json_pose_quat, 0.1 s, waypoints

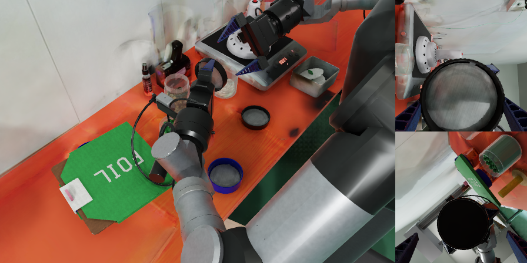R 400 -102 224, 33 91 -27, -64 0 -77, 103. L 397 -9 221, 42 -91 0, 0 0 100, 91. Camera 42 528 772, 38 -51 -77, -80 -59 0
{"right": {"position": [0.400, -0.102, 0.224], "rotation": [0.598, -0.701, 0.378, 0.089], "gripper": 0.103}, "left": {"position": [0.397, -0.009, 0.221], "rotation": [0.692, 0.689, 0.154, 0.153], "gripper": 0.091}}

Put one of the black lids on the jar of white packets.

{"right": {"position": [0.399, -0.053, 0.223], "rotation": [0.596, -0.704, 0.376, 0.088]}, "left": {"rotation": [0.691, 0.691, 0.148, 0.153], "gripper": 0.074}}
